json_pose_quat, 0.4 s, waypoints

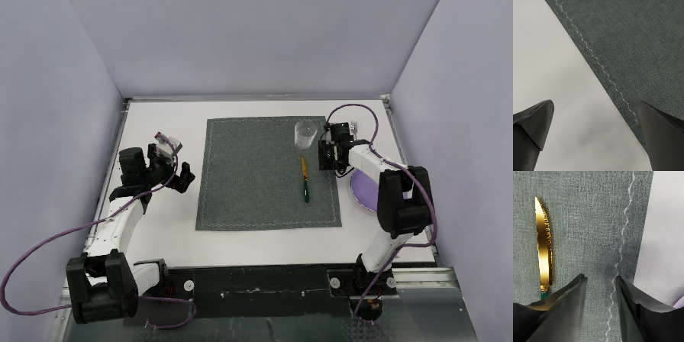R 397 -243 51, 49 6 -87, 6 -100 -3, 30. L 328 255 144, 73 -49 -48, -56 -83 1, 91. Camera -156 27 953, 51 -2 -86, -2 -100 1
{"right": {"position": [0.397, -0.243, 0.051], "rotation": [0.024, -0.966, -0.022, -0.257], "gripper": 0.030}, "left": {"position": [0.328, 0.255, 0.144], "rotation": [0.151, 0.823, -0.249, 0.488], "gripper": 0.091}}

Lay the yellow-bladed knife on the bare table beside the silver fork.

{"right": {"position": [0.341, -0.170, 0.051], "rotation": [0.016, -0.959, -0.009, -0.283]}}
